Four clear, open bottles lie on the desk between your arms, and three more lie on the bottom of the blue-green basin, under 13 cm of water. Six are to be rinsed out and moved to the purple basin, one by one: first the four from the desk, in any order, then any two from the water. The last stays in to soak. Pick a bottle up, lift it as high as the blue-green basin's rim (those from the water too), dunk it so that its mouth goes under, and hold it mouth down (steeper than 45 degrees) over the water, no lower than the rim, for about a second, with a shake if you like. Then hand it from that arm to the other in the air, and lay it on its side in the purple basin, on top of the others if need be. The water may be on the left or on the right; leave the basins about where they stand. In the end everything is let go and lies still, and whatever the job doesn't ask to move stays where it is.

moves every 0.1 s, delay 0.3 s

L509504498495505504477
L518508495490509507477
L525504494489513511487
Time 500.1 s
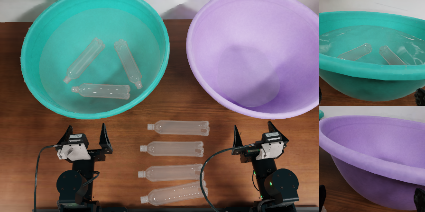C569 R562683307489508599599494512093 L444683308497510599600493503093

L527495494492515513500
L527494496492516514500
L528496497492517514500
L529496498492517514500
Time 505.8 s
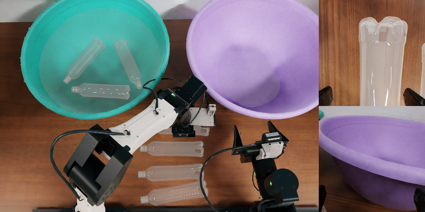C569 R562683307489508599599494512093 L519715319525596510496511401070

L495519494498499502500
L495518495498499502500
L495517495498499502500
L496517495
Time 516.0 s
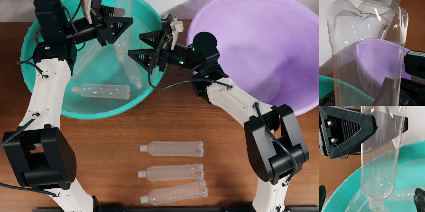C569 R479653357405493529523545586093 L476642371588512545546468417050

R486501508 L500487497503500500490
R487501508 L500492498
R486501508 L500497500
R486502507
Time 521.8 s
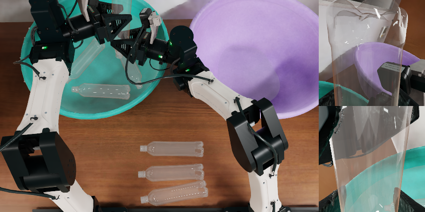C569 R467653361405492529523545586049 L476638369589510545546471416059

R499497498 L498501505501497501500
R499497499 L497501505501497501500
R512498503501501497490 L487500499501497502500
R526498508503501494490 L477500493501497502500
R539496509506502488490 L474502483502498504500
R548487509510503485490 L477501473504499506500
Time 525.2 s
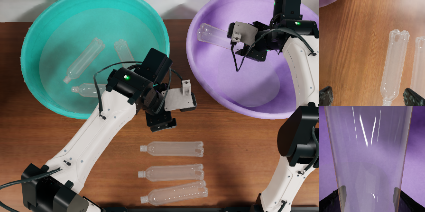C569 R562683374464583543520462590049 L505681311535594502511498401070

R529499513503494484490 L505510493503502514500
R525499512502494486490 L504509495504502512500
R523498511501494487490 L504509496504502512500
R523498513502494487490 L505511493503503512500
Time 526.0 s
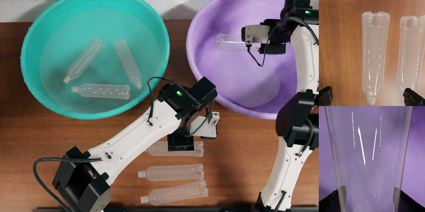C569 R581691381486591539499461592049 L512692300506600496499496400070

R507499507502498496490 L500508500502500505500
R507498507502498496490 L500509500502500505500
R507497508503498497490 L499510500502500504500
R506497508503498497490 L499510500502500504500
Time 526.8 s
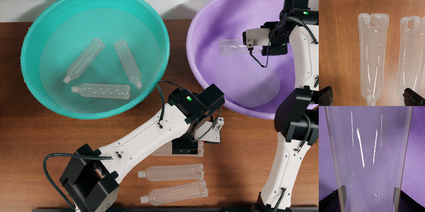C569 R584696382490593536494463593049 L513695299502600498498498400070

R502491504502499499490 L496505500501500503500
R501491504503499499490 L496504500501500503500
R501491504503499499490 L496504500501500503500
R501492503 L497504500
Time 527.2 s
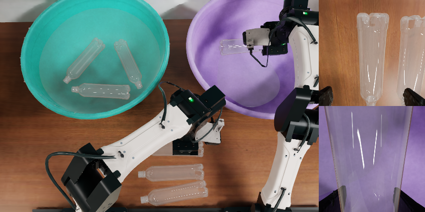C569 R584696383491593537493462592049 L513696299501600498498498400070

R501492503 L498503500
R501492503 L498502500
R501493502
R501495502
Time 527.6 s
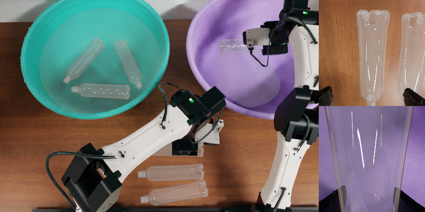C569 R585696383491592537493462592049 L513697299499600499497499400070

R500495501
R500496500
R500496500
R500497500
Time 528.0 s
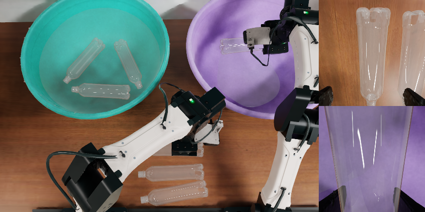C569 R585695384492592538492461592049 L512697299498600499498499400070

R500497499
R500497499
R500497499
R500497499
R500497499
R500497499
R500497499
R500497499
R500498499
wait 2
R499503499
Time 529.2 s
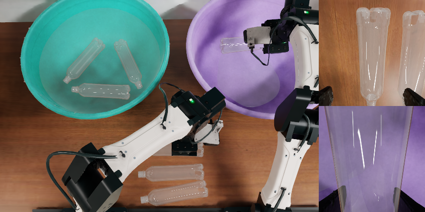C569 R585694384492592539492460591049 L512697299498600499498499400070

R499503499
R499502500
hold
hold
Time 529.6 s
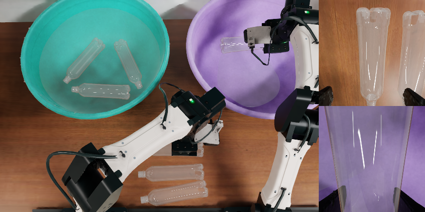C569 R585694384492592539492460591049 L512697299498600499498499400070

R499514504 L501513500
R498526507 L501526500
R498538507 L499535499499499501500
R496544506497500500490 L498538498498499502500
R495547507496500501490 L498537498498499503500
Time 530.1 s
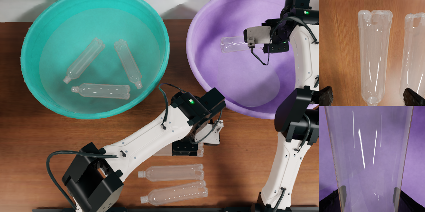C569 R585695385492591541492459591049 L513700300499600500498500400070

R495549505494500501490 L497533498498499503500
R495552503493500501490 L498527498
R495547500493500501490 L498517498
R495543499493500501490 L498514498
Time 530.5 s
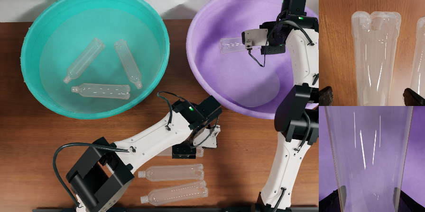C569 R586701389493589544492455589049 L513711300499600500498500400070

R495540500494500502490 L499514499
R494540500494500502490 L499515499
R494540499494500502490 L498514498
R494540498494500502490 L499513499
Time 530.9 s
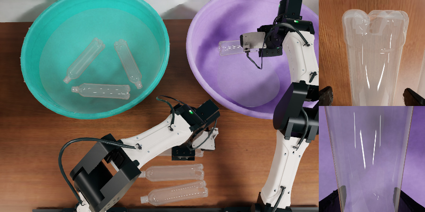C569 R586706390493590544492456589049 L513717299499600500499500400070

R493540498494500502490 L499512499
R493540498493500502490 L499512499
R493539497493500502490 L498511498
R493535498494500502490 L498508499
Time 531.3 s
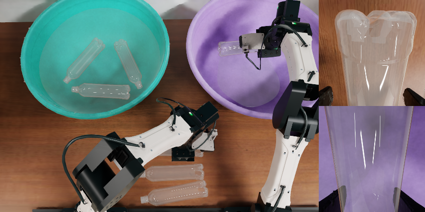C569 R586709391494589544492455589049 L513720299499600499499499400070

R493530498495500502490 L498506499
R493528498495500502490 L499504499
R493529497494500502490 L499504499
R493529496494500502490 L499504499
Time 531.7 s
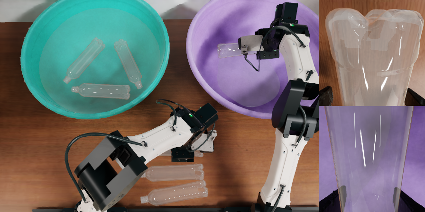C569 R586712392493590543492456590049 L513722299499600499499499400070

R493529497494500502490 L499504499
R493523497495500501490 L499503499
R494512499
R496501500
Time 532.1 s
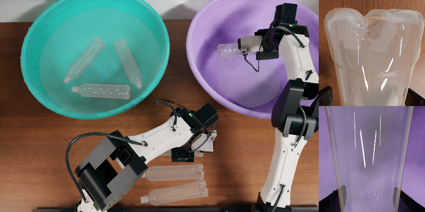C569 R586715391493591542492458590049 L513723299498600499499499400070

R499497501
R500497501
R501497501
R501497501
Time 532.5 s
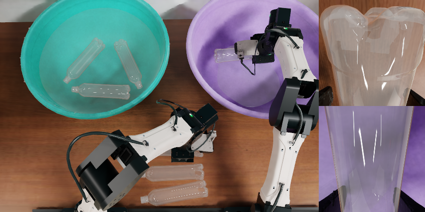C569 R585720391492592539492461592049 L513723299498600499499499400070

R501498501
hold
hold
R500499501500500500515 L500500500500500500460
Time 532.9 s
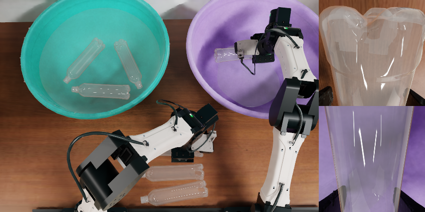C569 R585720391492592539492461592049 L513723299498600499499499400070

R500499500500500500515 L500500500500500500460
R500500500500500500513 L500500500500500500460
L500500500500500500460
L500500500500500500460
L500500500500500500460
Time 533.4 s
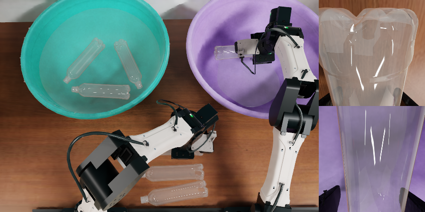C569 R585719391492592539492460592062 L513723299498600499499499400050

hold
R500481494 L500477501
R501461489500501501500 L499453502500499499490
R496441491505504503500 L502433513502496493490
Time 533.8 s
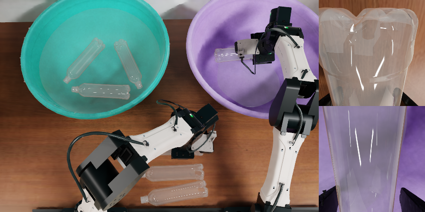C569 R585719391492592539492460592063 L513723299498600499499499400049

R491419501512507506500 L507419526506492486490
R492426503512506505500 L507436524506493486490
R484431502512508509500 L503439524505490485490
R477437503512510512500 L498437522502489485490
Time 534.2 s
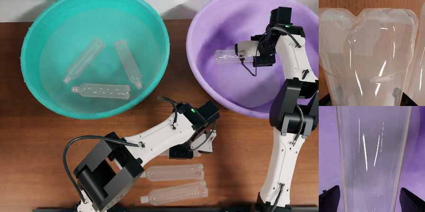C569 R584716387492593534495465594063 L510714298493600495500495400049

R471432502513513515500 L496425527502486482490
R469424501514514516500 L497416530504485479490
R477440499511511513500 L501437519504490482490
R487460498508507509500 L504460509503495487490
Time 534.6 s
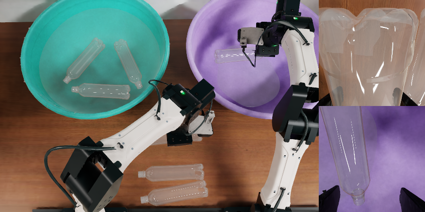C569 R580699388490589544506456590063 L508697305501600497510497401049

R495477498505503506500 L504477500501498492490
R498486497503501504500 L503482500501499493490
R498485497503500503500 L503482501502499494490
R498485497503500502500 L502483501502499494490
